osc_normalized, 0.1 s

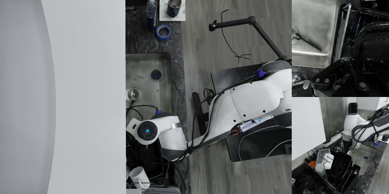R 695 64 212, 7 9 -99, -5 100 8, 14. Camera 667 31 1205, -1 -18 -98, -99 15 -1

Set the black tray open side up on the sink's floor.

[-0.021, -0.127, 0.054, -0.002, -0.005, 0.002, 0.99]
